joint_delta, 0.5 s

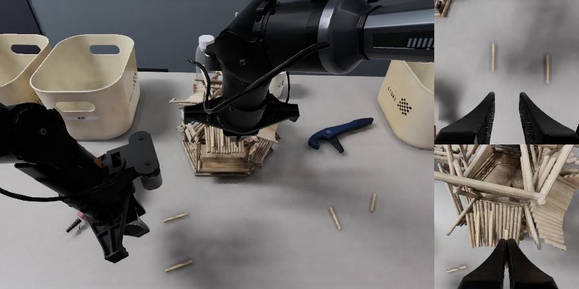R joints 52 107 -81 -18 51 49, 337 -31 135, 39 4 -92, 7 -100 -2, 3. L joints -39 86 -38 -24 34 56, 212 119 64, 14 -34 -93, -93 -36 -1, 26. Camera -18 -2 463, 71 0 -71, 2 -100 1

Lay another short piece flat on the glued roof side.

R510524465463512548497 L500498498498502503501
